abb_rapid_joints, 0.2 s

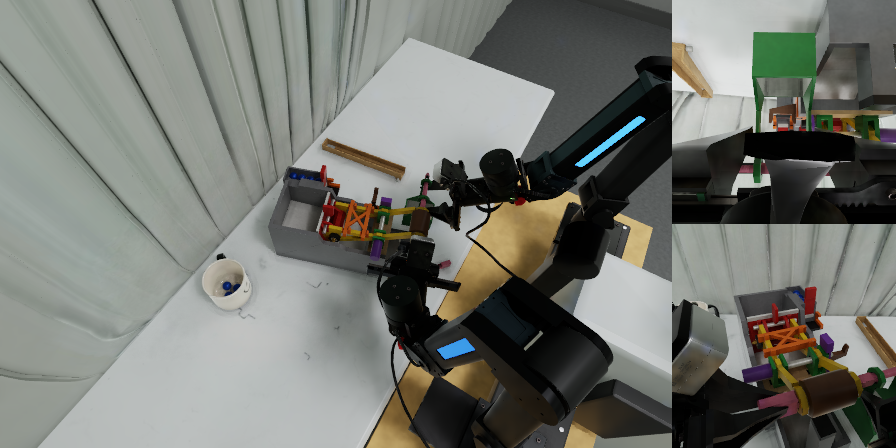R joints 25 86 16 41 6 1, 321 -111 130, 80 30 -51, -36 93 -1, 61. L joints -19 98 18 59 49 18, 274 31 164, 34 -91 -25, 94 35 0, 14. Camera 192 420 874, 30 -42 -86, -83 -56 -1
T_ROB_R: MoveAbsJ [25.0,86.5,15.8,40.9,6.5,0.9], vmax, fine, tool0;
T_ROB_R: g_MoveTo 61.3;
T_ROB_L: MoveAbsJ [-18.9,98.0,17.9,58.7,49.4,18.4], vmax, fine, tool0;
T_ROB_L: g_MoveTo 13.9;

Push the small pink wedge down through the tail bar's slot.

T_ROB_R: MoveAbsJ [24.8,86.3,15.9,41.0,6.3,0.8], vmax, fine, tool0;
T_ROB_R: g_MoveTo 60.2;
T_ROB_L: MoveAbsJ [-19.0,98.0,17.8,58.1,49.2,18.4], vmax, fine, tool0;
T_ROB_L: g_MoveTo 0.0;
